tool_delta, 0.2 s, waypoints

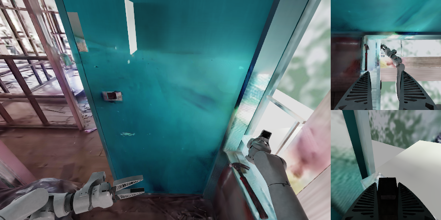R 598 603 589, 59 48 65, 74 0 -68, 55. L -90 569 303, 96 0 26, 0 -100 0, 83. Base. Camera 1643, 1 54 84, 100 -3 0

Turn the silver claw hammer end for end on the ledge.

R507499485500500499502 L500500500500500500501 B500500500
